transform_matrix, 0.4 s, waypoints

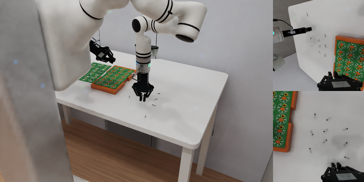R 241 -205 36, 0 0 -100, 18 -98 0, 10. L 343 1 128, 42 -64 -64, 1 71 -71, 11. Camera -561 -571 642, 75 37 -54, 44 -90 0
right matrix: 0.984 0.179 0.003 0.241 0.179 -0.984 -0.001 -0.205 0.003 0.001 -1.000 0.036; gripper: 0.010
left matrix: -0.908 0.010 0.419 0.343 -0.290 0.707 -0.645 0.001 -0.303 -0.707 -0.639 0.128; gripper: 0.011

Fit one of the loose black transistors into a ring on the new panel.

right matrix: 0.955 0.296 -0.009 0.167 0.296 -0.955 -0.002 -0.250 -0.009 -0.001 -1.000 0.033
left matrix: -0.908 0.010 0.419 0.342 -0.290 0.707 -0.645 0.002 -0.303 -0.707 -0.639 0.128; gripper: 0.010
